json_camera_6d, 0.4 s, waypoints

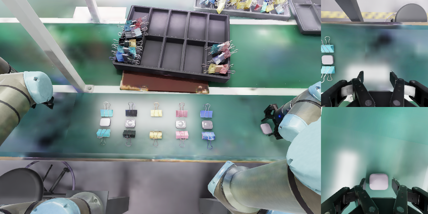R 469 90 790, 1 42 91, 18 89 -42, 65. L -460 -6 705, 1 43 90, -100 -1 1, 65. Camera 777, 0 -43 -90
{"right": {"position": [0.469, 0.090, 0.790], "rotation": [0.984, -0.163, 0.068, 0.176, 0.892, -0.417], "gripper": 0.065}, "left": {"position": [-0.460, -0.006, 0.705], "rotation": [-0.017, 0.905, -0.425, -1.000, -0.013, 0.012], "gripper": 0.065}}

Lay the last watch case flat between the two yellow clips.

{"right": {"position": [0.469, 0.094, 0.797], "rotation": [0.984, -0.162, 0.068, 0.176, 0.892, -0.417], "gripper": 0.066}, "left": {"position": [-0.460, -0.006, 0.705], "rotation": [-0.017, 0.905, -0.425, -1.000, -0.013, 0.011], "gripper": 0.066}}
